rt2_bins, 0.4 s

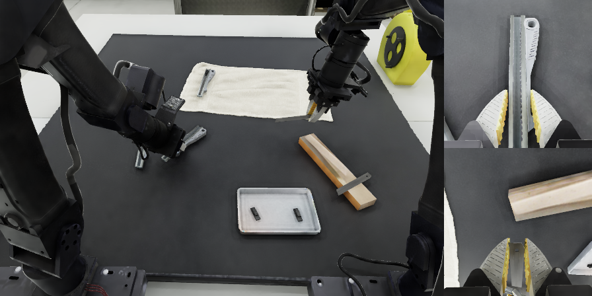R 384 -167 84, -6 25 -97, -98 -20 1, 12. L 332 147 25, 53 -29 -80, -46 -89 1, 22. Camera -185 19 509, 73 3 -69, 4 -100 0

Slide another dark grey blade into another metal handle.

0 127 136 126 128 128 128 237 128 87 144 127 128 26 255
